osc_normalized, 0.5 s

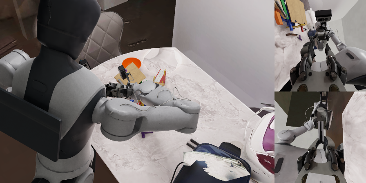R 297 64 211, -26 95 -15, 21 -9 -97, 17. L 325 119 213, 22 -97 11, -23 6 97, 32. Camera -613 -669 1398, 60 35 -72, 50 -87 0

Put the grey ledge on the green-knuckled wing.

[0.000, 0.000, 0.000, 0.000, 0.000, 0.000, 1.00, 0.011, -0.033, 0.005, 0.000, 0.000, 0.000, 0.46]
